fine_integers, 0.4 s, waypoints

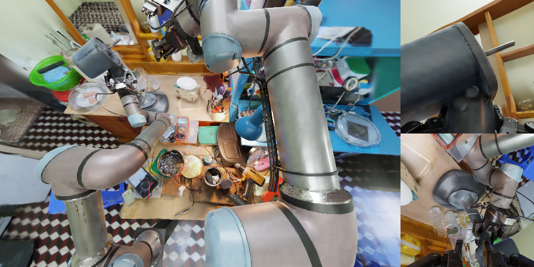R 737 150 515, 27 68 -68, -75 60 29, 30. L 844 448 386, 84 42 35, 49 -86 -14, 61. Camera 305 -13 790, 41 3 -91, 3 -100 -2
73726,15039,51520,-9326,22829,7691,2956,84416,44792,38565,-15284,-2446,-21393,6140

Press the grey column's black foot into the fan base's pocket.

73742,15032,51534,-9321,22833,7688,2975,84437,44542,38295,-15273,-2305,-21417,2097
